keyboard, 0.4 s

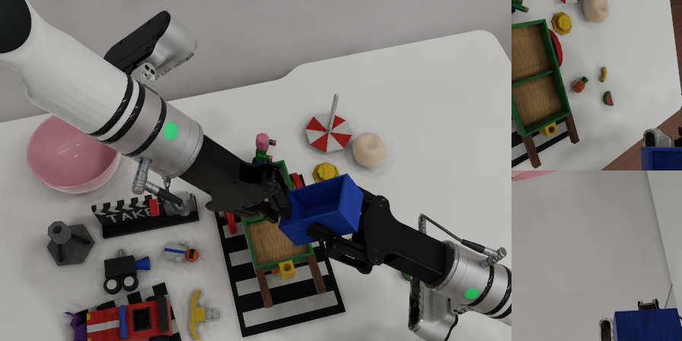R 76 511 218, -90 -30 33, -26 -25 -93, 52. L 22 509 220, 65 75 -10, 76 -66 -3, 12. Camera 804, 0 89 46, 100 0 0

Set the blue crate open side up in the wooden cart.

R> x41 L> d7 f8 s1
